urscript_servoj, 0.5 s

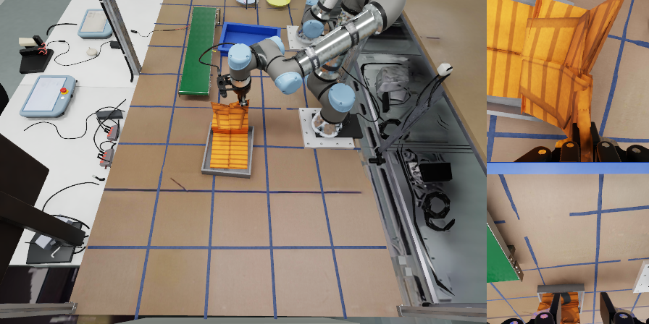R joints 81 -107 112 -90 -53 85, 394 -132 330, 0 62 -79, -100 6 5, 40. L joints -65 -86 -115 -76 78 15, 440 375 197, -3 -26 -97, 21 -95 25, 12. Camera 469 1155 1027, -4 -49 -87, -100 1 4
servoj([1.4092, -1.8643, 1.9476, -1.5671, -0.9171, 1.4796]) # right
rq_move(139) # right
servoj([-1.1325, -1.5067, -2.0090, -1.3348, 1.3691, 0.2536]) # left
rq_move(221) # left

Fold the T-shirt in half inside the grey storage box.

rq_move(141) # right
servoj([-0.9946, -1.5414, -1.9337, -1.4625, 1.3143, 0.4246]) # left
rq_move(254) # left
